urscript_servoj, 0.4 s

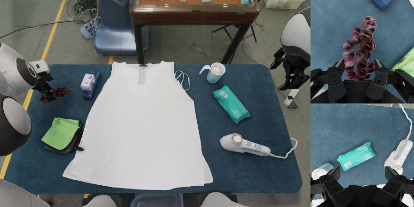R joints -6 -7 -16 -123 -3 114 24, 466 -444 306, -5 -1 -100, -100 -2 5, 85. L joints 15 26 13 -115 -10 140 49, 539 531 91, 1 -1 -100, -86 -50 -1, 55. Camera 151 3 837, 39 0 -92, -2 -100 -1
servoj([-0.1041, -0.1151, -0.2709, -2.1443, -0.0597, 1.9913, 0.4212]) # right
rq_move(0) # right
servoj([0.2604, 0.4509, 0.2291, -2.0059, -0.1702, 2.4489, 0.8574]) # left
rq_move(90) # left

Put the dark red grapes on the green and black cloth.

servoj([0.2418, 0.4270, 0.2459, -2.0236, -0.1492, 2.4309, 0.8399]) # left
rq_move(210) # left
